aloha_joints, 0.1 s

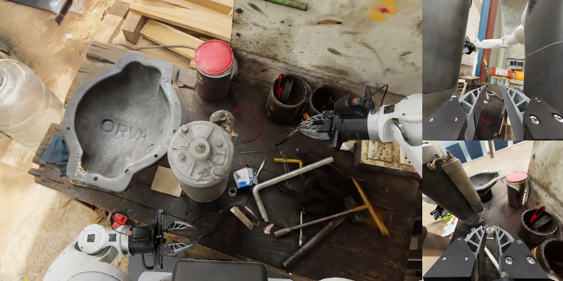R joints 40 -18 -54 -95 78 16 57, 412 -200 248, 13 80 -59, 91 -33 -25, 9. L joints -48 45 98 -109 -44 -28 -69, 142 63 140, 10 -98 18, -98 -7 16, 27. Camera 94 14 1060, 32 2 -95, 6 -100 0
[-0.846, 0.777, 1.710, -1.905, -0.772, -0.480, -1.210, 0.34, 0.699, -0.314, -0.936, -1.665, 1.355, 0.273, 0.987, 0.11]

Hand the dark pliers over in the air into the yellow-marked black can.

[-0.846, 0.777, 1.710, -1.905, -0.772, -0.480, -1.210, 0.36, 0.731, -0.390, -0.965, -1.655, 1.510, 0.338, 0.814, 0.00]
